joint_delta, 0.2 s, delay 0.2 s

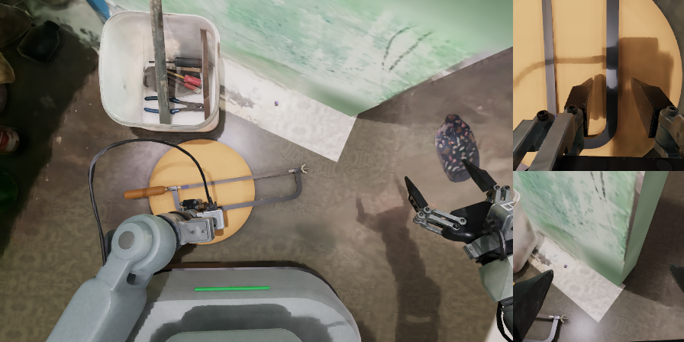R joints -127 64 70 136 33 -25 -24, 299 -331 395, 78 22 -58, 28 -96 3, 101. L joints 86 -73 -6 -109 62 31 68, 186 66 89, 4 -26 -96, -99 -14 -1, 35. Camera 296 1 879, -1 -8 -100, 1 -100 8

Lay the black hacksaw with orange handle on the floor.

L501483490546498469472495
